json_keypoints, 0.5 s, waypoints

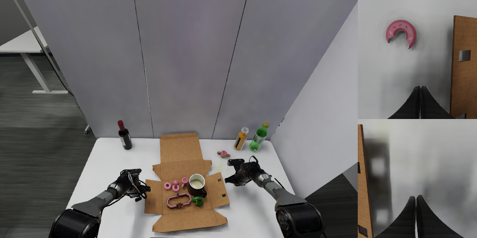R 361 -258 79, 18 2 -98, 13 -99 0, 0. L 289 244 72, 16 3 -99, 13 -99 0, 0. Camera -46 32 945, 71 2 -71, 3 -100 1
{"right": {"points": [339.0, -259.9, 196.7, 359.7, -247.7, 78.8, 362.2, -267.5, 78.8]}, "left": {"points": [269.7, 241.2, 190.5, 290.8, 234.4, 72.2, 288.2, 254.2, 72.2]}}

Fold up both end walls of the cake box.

{"right": {"points": [336.2, -263.6, 195.6, 355.7, -251.3, 77.4, 358.2, -271.1, 77.4]}, "left": {"points": [269.0, 241.9, 191.1, 290.9, 234.7, 72.9, 288.2, 254.6, 72.9]}}
